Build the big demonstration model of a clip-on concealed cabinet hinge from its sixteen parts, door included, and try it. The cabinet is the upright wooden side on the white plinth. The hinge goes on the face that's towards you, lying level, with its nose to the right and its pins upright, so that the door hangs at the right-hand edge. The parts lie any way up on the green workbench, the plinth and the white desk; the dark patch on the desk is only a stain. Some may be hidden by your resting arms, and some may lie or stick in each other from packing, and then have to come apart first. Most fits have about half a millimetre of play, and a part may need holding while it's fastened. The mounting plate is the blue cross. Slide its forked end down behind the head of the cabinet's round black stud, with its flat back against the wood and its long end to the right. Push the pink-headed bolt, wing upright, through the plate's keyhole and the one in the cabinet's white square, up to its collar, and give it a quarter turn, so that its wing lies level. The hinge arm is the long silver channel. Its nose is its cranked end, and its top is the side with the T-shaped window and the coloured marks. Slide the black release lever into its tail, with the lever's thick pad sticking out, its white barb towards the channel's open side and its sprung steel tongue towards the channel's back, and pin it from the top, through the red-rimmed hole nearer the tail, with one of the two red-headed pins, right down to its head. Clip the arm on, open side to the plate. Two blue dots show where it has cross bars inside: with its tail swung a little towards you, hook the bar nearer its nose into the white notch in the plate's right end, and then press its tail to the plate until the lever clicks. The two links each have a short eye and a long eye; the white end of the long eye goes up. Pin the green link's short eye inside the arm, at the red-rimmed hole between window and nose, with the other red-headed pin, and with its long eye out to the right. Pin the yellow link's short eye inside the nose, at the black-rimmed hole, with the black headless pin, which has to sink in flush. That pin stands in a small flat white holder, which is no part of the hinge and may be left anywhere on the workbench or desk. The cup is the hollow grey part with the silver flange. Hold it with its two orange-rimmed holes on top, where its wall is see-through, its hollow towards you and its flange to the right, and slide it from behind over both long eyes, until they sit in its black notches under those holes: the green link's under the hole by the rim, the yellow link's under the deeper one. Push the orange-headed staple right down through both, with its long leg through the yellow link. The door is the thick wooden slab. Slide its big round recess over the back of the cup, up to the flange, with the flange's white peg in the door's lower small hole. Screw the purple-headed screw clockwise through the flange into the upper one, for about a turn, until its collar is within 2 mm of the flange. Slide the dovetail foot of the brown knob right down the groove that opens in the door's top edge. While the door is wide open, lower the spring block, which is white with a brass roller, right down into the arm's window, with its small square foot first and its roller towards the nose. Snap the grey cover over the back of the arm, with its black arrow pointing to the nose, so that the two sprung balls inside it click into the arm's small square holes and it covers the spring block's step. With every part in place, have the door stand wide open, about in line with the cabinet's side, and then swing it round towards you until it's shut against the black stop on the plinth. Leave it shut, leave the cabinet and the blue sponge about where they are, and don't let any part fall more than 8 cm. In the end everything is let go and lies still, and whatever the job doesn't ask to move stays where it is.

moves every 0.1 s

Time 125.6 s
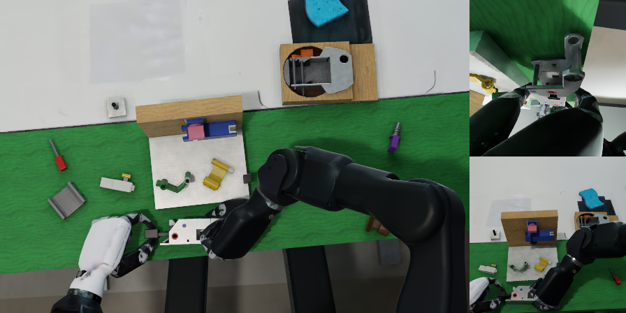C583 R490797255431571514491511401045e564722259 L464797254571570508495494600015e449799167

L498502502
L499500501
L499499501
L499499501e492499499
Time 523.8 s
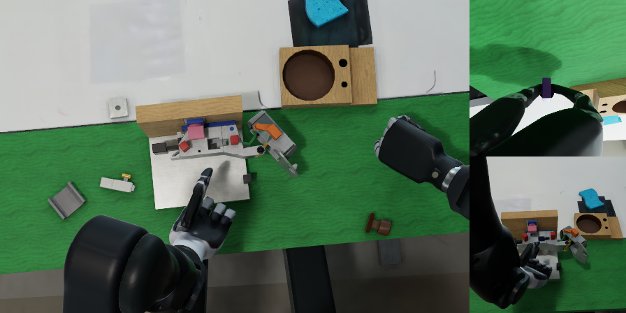C583 R574793294512587548403500525010e629724226 L490765277525500597497600501022e470673244

hold
hold
R489497491499498499495
R477496482499496499495
R478495486499496500495
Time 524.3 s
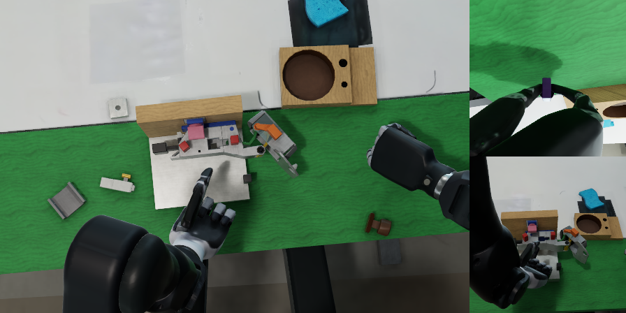C583 R569792290512588547402502522010e628724226 L490765277525500597497600501022e470673244

R478497486500496500495
R474499483500496499495
R467499477499494499495
R465500476500493500495
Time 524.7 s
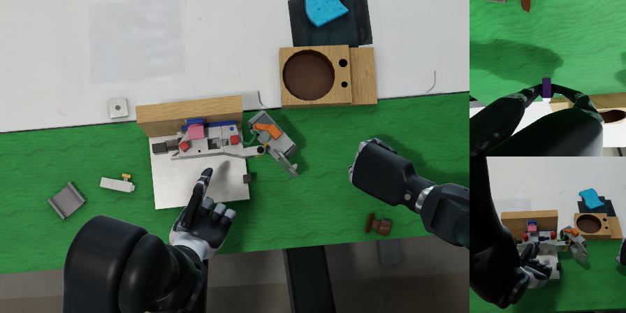C583 R561792283511588546402504517010e627724227 L490765277525500597497600501022e470673244

R465499477501493500495
R466501476500494500495
R466502475500494500495
R465501476501495501495
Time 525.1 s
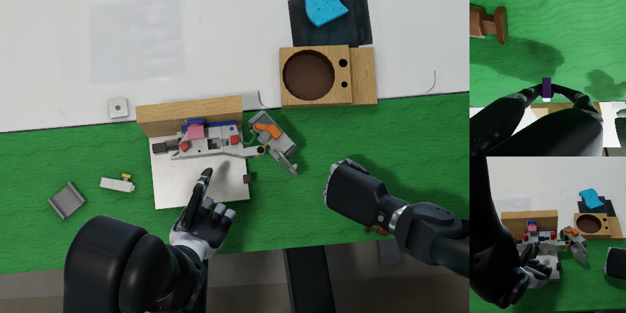C583 R550792274510587548401505511010e624728230 L490765277525500597497600501022e470673244

R465502475500495502495
R463502474500495503495
R466503475500495502495
R468503477500496503495
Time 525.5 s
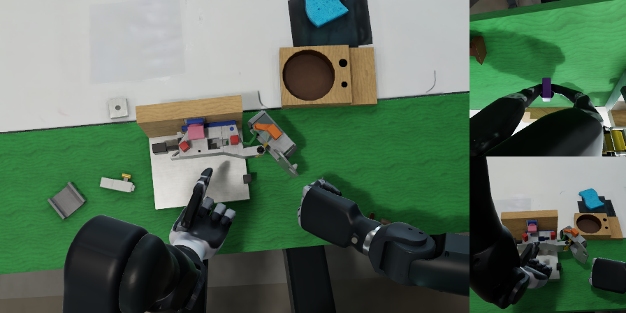C583 R538792266506587549400504506010e620733233 L490765277525500597497600501022e470673244

R475502483500497503495
R480505486500498503495
R484506489e492522498
R487507490e494522496
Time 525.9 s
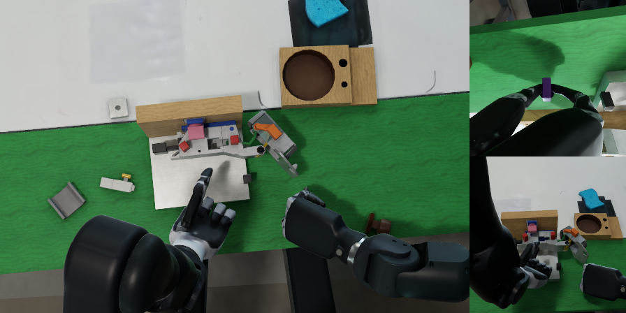C583 R532793263503586551400501505010e616738234 L490765277525500597497600501022e470673244

R489508489499498502495
R493510490
R496509495
R497509497
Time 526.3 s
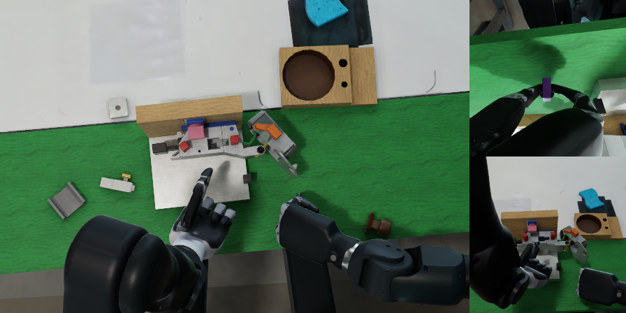C583 R530795261501587550400500503010e615743233 L490765277525500597497600501022e470673244

R497509497e498514494
R497509497e498515493
R498508496
R499506496
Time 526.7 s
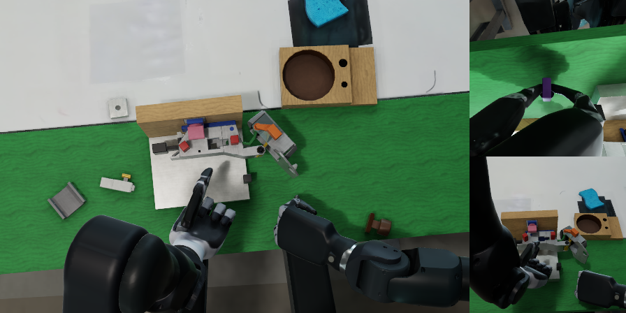C583 R529798260501587550400499503010e615746232 L490765277525500597497600501022e470673244

R499502499
hold
R500504500
R500507499
